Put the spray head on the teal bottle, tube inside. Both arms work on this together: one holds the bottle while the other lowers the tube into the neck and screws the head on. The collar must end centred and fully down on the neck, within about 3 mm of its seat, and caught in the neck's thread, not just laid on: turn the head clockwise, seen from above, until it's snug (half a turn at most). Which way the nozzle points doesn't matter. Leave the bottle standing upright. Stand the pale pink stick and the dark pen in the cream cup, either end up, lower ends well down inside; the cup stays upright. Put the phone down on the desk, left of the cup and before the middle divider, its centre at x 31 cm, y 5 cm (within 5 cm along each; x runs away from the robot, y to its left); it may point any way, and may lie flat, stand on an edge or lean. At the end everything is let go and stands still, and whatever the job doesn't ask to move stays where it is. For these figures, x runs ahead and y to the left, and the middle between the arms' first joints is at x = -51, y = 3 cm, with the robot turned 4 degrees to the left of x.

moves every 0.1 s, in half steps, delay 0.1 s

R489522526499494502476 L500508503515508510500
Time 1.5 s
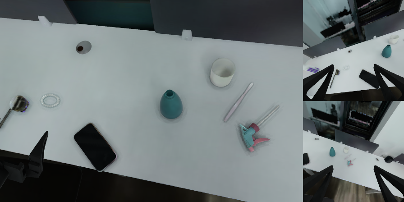C567 R538591227512532594596474497099e588611145 L417611285515536592590533472099e338608232

R477542553498486503476 L500518507530516519500
R466582579488480503488 L491548509533520529500
R461596593488478503500 L487558511539524535500
R455610601485476504500 L490564510538532540500
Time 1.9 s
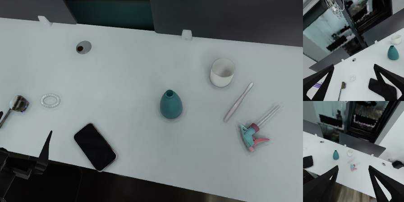C567 R534598239501529596598479506074e589610150 L419612287526513596579555471099e333613228

R453610604486474502500 L486568512534534542500
R450612607484474501500 L480568518529534543500
R460606611485476507500 L476568527523534546500
R461604613485476507500 L471568533518536547500
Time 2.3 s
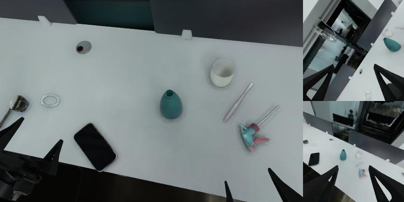C567 R524617260480532593595482526074e588606164 L422623286555499583544585471099e324620218

R467604614485478507500 L472570536510536549500
R466602616488480506500 L470566538504536550500
R468602620489480505500 L474560533500538549500
R467604619489478505500 L477562535490536549500
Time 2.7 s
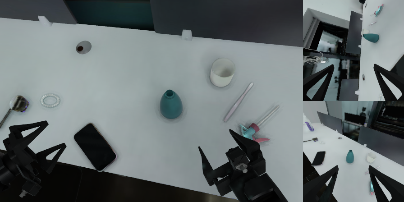C567 R514635281460535585589491546074e584604185 L420640288578521559497595470099e322620214

R472602622492480504500 L488568533480536552500
R474602619492482504500 L494568533473532552500
R475604617493484503500 L492572531464526550500
R479592598496488499500 L492580531458522551500
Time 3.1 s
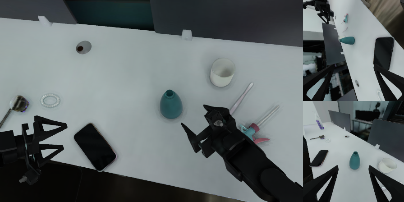C567 R505654302443536574579498562074e576607209 L419656290575560528451578461099e330613224

R485580580496492499500e436518587 L493584530452514550500
R490554552e448502559 L495588528449504547500
R496546534496500495500 L492592529447496546500
R496518512 L492600529451490541500
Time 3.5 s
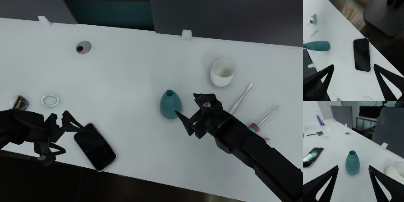C567 R502667315439537570575500566074e566611224 L418673292549587492425538447099e350606242

R497514505 L494612523454486536500
R492512501e478482514 L490602515467488528500
R493510500e475476514 L493586513479490519500e547560544
R493512500499498492500 L494556508491492509500e511554523
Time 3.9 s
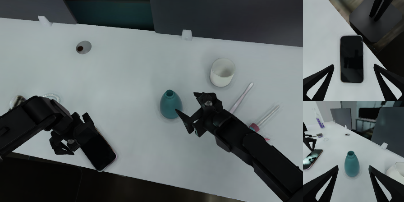C567 R503670316438536570575502566074e565611225 L418693294529591469423503437099e370609257

R492490504 L506540502497494498500
R492492501 L502512501
R493498500e485486507 L502498504
Re488486506 L500498507
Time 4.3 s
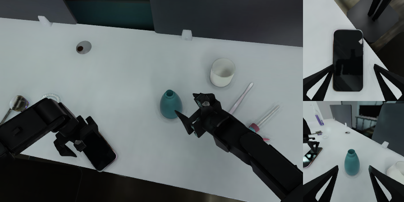C567 R502669316439537570575500566074e563610226 L417700293526590467424498435099e372615260

R500506500 L499498504
R503506500 L498498506
R503506500 L499498504
R501504498
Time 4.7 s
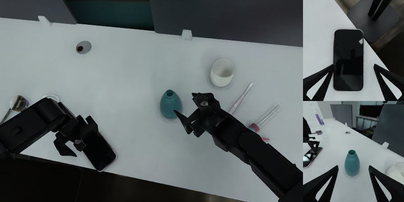C567 R501670316439538569575500566074e562608227 L417700294527590467424499435099e372615260

hold
hold
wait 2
R485496507 L501506498505500493500
R472492515 L501512498509502487500
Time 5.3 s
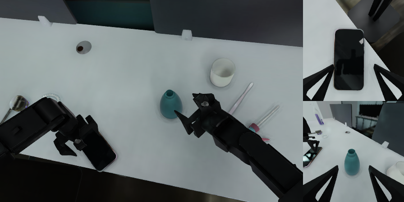C567 R501670316439538569575500566074e561608227 L418700295528591468424501435099e371616259

R461494524502498501500 L495520489509502484500
R465498529 L494526481508502486500
R470506535e456498535 L500522480505504489500
R472518536e450502536 L503514485503504492500
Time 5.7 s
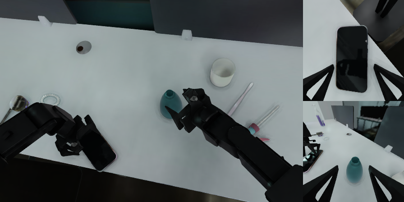C567 R494667321437536569574500567074e556607231 L418702296538589476425514435099e364619257

R478530531499498494500 L509510491
R486520530 L512512494e502516504
R500522524 L517512500
R497520515 L519514508498502503500
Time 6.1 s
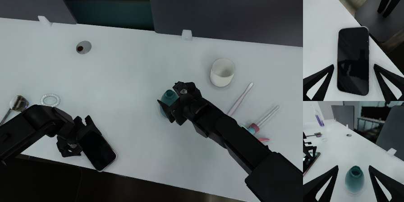C567 R489670326437537569574499568074e548608237 L419702296541588477426518436099e363620257

R497512508e477494511 L520518510493504510500
R498510503e477490508 L520520507491504513500
R504518498497500493500 L507522505490502517500
R508494503 L496524502489500519500
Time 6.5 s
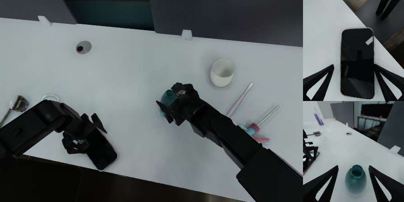C567 R488674327437538568574501568074e545608239 L423703297537588472424511436099e370621260

R505490503 L494522501491500516500
R505496503 L496522499493502513500
R506498502e489492502 L494518498497504510500
R506498502e489492502 L494518498499504509500
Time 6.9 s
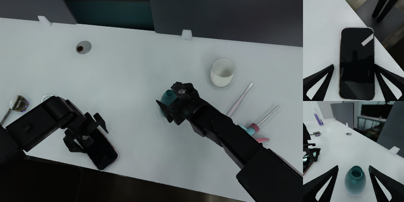C567 R488673327437537569574501567074e544608239 L424704297532589467424502434099e376621262

L494516498501502506500e500512503
R494498501 L494516498e499512502
R494500501499500502460 L492518497499502504460
R496500499499500502460 L493516495499502504460
